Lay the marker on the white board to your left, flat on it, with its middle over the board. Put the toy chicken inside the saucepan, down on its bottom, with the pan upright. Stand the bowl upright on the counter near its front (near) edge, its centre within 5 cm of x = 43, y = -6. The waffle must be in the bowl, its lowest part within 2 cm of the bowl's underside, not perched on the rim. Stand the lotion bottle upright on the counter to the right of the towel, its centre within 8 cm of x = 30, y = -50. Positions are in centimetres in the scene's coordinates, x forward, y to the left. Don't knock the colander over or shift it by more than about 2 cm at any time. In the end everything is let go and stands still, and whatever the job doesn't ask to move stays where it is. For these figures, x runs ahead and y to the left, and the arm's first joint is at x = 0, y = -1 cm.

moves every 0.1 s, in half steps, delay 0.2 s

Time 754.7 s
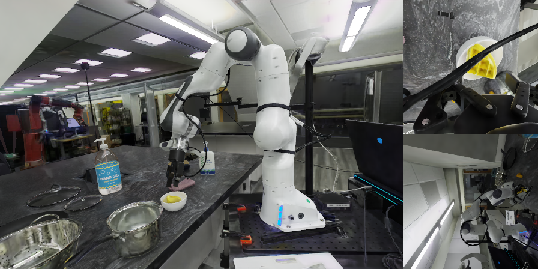C508 R459587453482586453551467420084e543450437

R350510450540494482500
R330524448544494483484
R320532452546496484484
R323536463544498485487
R331536474542498485500
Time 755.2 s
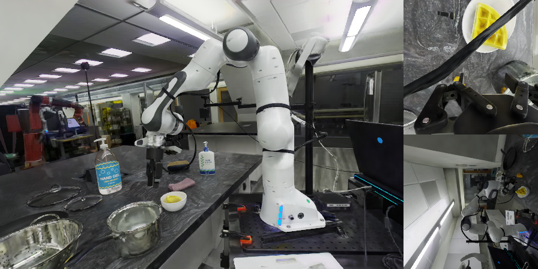C508 R438584443491596473553481417076e536452435

R353548490539500486500
R377558501535502487500
R417568514527504487500
R447570525518504488500
R472556534513504491500
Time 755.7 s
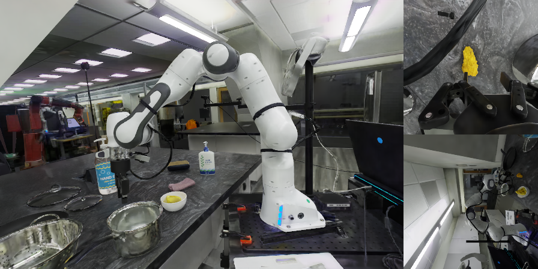C508 R411590432496600494556497417067e516463433

R485540537510504493500
R490520537510504494500
R491506531510504494500
R494500529509504496500
R496498528509504496500
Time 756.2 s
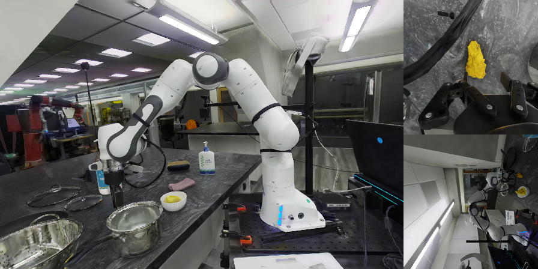C508 R407599433499600496555498417067e508470433

R499500527509504496500
R499500527510504494500
R500500523507504496500
R500500515505502495500
R502500507
